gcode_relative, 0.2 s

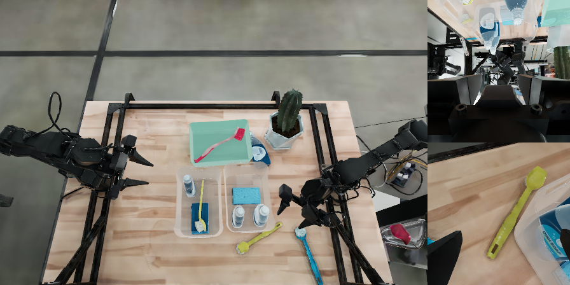R -150 -241 123, -48 50 -72, 49 83 26, 80. L -49 212 294, -12 -88 -47, 99 -15 3, 49. Camera -297 13 1043, 42 0 -91, 0 -100 0

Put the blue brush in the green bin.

T1 G91 G1 X-12.2 Y-8.5 Z-10.0 A-3.0 B-3.5 C6.6 S41.2
T2 G91 G1 X0.0 Y0.0 Z0.0 A0.0 B0.0 C0.0 S50.2
